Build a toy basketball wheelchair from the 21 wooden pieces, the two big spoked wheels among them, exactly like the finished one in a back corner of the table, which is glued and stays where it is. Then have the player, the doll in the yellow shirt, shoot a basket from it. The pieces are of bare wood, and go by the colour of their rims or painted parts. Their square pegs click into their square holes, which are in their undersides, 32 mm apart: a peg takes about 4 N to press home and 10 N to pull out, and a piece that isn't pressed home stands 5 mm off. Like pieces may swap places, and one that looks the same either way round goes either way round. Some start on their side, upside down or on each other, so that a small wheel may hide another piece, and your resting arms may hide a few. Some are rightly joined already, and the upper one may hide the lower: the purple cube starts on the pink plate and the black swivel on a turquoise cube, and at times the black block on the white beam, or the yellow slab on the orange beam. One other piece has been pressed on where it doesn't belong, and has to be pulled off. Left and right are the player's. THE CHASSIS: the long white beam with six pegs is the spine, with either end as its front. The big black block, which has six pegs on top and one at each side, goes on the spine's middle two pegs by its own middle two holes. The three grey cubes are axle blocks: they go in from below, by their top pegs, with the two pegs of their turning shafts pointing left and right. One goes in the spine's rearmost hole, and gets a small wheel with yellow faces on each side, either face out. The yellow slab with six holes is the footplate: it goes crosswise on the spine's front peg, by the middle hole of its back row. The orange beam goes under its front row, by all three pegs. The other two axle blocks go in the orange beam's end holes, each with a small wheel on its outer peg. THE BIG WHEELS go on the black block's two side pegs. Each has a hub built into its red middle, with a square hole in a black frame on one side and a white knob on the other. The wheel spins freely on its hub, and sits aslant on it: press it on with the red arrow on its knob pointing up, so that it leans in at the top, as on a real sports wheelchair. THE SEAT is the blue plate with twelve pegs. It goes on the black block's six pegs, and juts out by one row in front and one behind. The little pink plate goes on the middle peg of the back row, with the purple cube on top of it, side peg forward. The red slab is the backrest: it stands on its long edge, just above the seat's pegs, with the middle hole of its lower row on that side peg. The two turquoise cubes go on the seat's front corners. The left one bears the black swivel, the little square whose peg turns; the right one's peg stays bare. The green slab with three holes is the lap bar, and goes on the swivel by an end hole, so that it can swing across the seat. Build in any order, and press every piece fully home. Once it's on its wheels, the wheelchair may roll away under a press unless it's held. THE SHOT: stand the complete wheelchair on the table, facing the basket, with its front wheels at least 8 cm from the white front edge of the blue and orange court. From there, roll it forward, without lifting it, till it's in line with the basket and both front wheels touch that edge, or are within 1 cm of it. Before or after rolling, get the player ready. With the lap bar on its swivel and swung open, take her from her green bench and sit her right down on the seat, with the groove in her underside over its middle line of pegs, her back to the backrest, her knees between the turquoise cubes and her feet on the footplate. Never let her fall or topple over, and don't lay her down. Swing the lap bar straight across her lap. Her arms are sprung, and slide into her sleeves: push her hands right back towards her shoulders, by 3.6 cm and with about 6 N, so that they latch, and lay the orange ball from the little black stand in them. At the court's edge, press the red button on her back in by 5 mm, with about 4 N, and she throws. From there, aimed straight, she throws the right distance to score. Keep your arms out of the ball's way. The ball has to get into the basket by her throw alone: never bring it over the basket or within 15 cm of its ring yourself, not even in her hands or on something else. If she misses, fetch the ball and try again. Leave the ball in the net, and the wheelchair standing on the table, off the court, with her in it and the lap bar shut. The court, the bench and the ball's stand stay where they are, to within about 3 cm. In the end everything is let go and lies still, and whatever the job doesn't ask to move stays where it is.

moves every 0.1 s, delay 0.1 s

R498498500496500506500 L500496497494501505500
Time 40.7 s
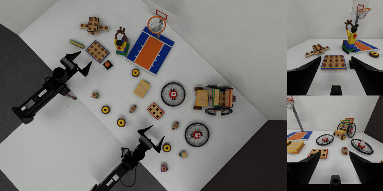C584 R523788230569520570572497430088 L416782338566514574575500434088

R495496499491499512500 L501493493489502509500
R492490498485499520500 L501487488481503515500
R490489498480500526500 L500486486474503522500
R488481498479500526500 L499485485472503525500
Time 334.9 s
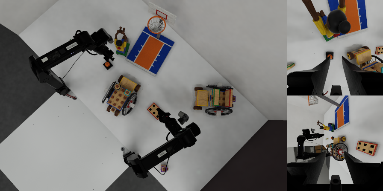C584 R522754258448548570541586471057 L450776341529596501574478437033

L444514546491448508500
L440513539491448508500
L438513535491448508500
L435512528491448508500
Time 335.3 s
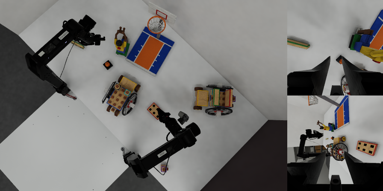C584 R522754258448548570541586471057 L426781360517598505598483510033

L434512523492447508500
L432511516492447508500
L432511512492447507500
L442519506493456507500
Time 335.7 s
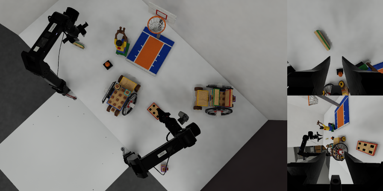C584 R522754258448548570541586471057 L404785368507600504575492565033

L454528501495465506500
L475527499497481504500
L489522501500492503500
L496512501
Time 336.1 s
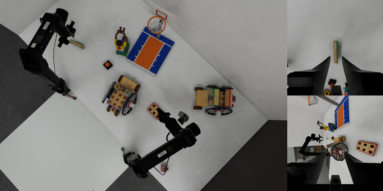C584 R522754258448548570541586471057 L389795369502600499545500589033

L497505500
L497501499
L496501498
L496500498
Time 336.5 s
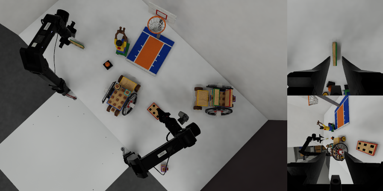C584 R522754258448548570541586471057 L389796370502600500544499590033

L496500498
L497500498
L498500498
hold
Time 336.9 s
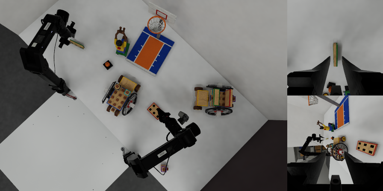C584 R522754258448548570541586471057 L389796369500600500544500590033

hold
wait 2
L500515499
L500530498499499500500
L501530500
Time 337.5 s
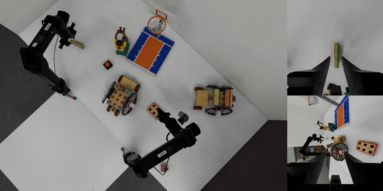C584 R522754258448548570541586471057 L388800368500600498544502590033

L502522504
L502513504
L501510503
L501505502
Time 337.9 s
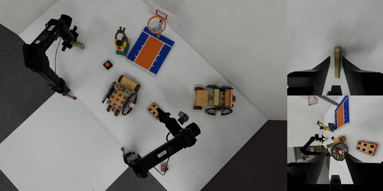C584 R522754258448548570541586471057 L388808368500600498544502590033

L501503502
L501501502
hold
hold
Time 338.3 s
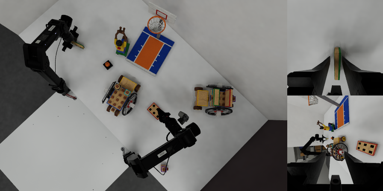C584 R522754258448548570541586471057 L388809368500600498544502590033

hold
L501500501501500500467
L501500501501500500467
L500500500500500500482
L500500500500500500485
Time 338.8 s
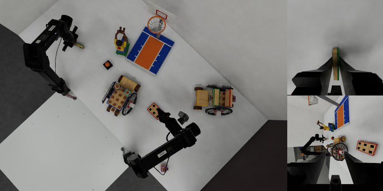C584 R522754258448548570541586471057 L388809368500600499544501590015

L500500500500500500485
L500500500500500500486
R496510501498495495500 L501492500
R492519502496489489500 L502485501501501499490
R488534503494479479506 L519474505505504496490
R487544503494472472506 L535467509509507492490
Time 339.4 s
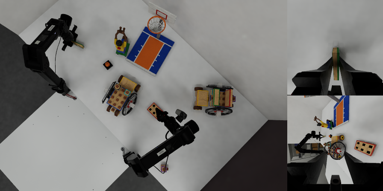C584 R519759259446555563552581473058 L389805369500600501545499590015

R489546502494467469509 L553463509513510486490
R493544501495466469507 L561462508514512484490
R496542500495465470510 L566460503514513482490
R498539501495465470507 L565457500514513481490
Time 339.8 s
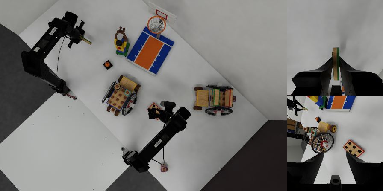C584 R514775260450579535584554498070 L409791372517597515555478580015

R501535502495464471508 L563455493513514480490
R503532504496464471505 L561453488512515480490
R504529506495463472500 L558450481511515480490
R505525508495463472500 L556449477510515480490
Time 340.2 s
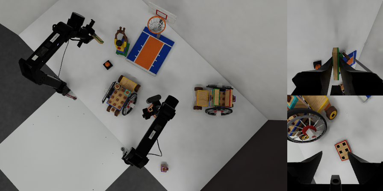C584 R513789261476597508588518544079 L435773366546585525561449561015

R505523508496469477500 L552448471509516480490
R506521507496475481500 L550448467509517480490
R505515504498486489500 L551459461508519478490
R503509502499494495500 L553470457508521477490
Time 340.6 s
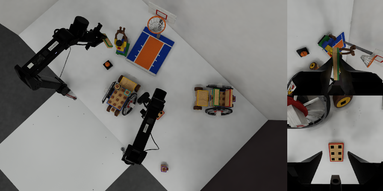C584 R514796264499600499570501571079 L454756353570568520557429542015

R502504500 L550482448507523476490
R501502500 L547486442507524474490
R500502499 L538485436507525473490
R500502499 L530483432506526472490
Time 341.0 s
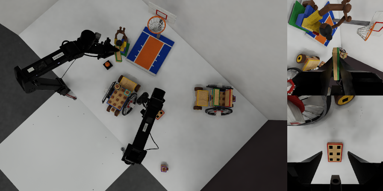C584 R515797264500600499569500572079 L471754331589545499544413521015

R500502499 L517481428505526473490
L507481425505526473490
L495482425504526474490
L486484427504526475490
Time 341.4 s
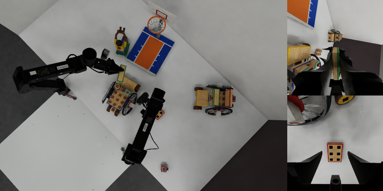C584 R515797264500600499569500572079 L474752302594518470521403507015

L483489443503521480490
L484494458502516483490
L490496478502508489490
L495495490502504493490
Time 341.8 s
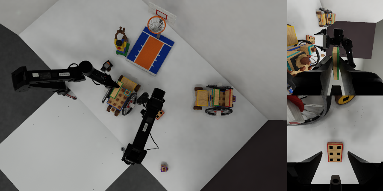C584 R515797264500600499569501572079 L469753286588504452506400503015

L498494497501502496490
L499494498501502497490
L499495498501501497490
L499495498501501497490
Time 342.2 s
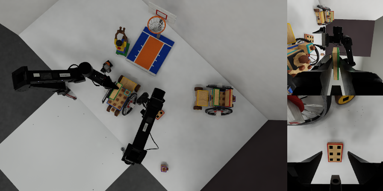C584 R515797264500600499569501572079 L469753285587502451504400503015

L499494498501501497490
L499496499
L499498499
hold
